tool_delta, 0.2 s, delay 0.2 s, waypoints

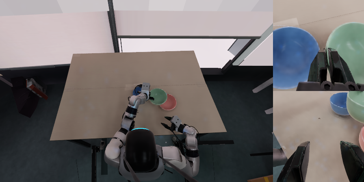R 189 854 245, -75 41 51, 58 5 81, 42. L 102 857 447, 42 67 61, 90 -26 -34, 4. Camera 975, 1 88 48, 100 -1 0

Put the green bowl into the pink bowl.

R500500499499500499499 L513517499499505502496
